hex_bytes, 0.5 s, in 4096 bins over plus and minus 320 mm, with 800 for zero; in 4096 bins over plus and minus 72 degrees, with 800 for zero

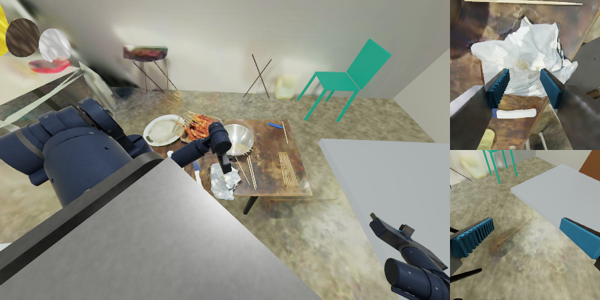R 679 673 85, 49 65 58, 76 1 -65, 92. L -4 724 370, 10 99 -5, 34 -8 -94, 43. Base. Head 41 55. Camera 809, 0 83 56, 100 0 0

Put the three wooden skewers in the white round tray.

80080080080080080000DA1286E84687D7FD2984CD800800800800800
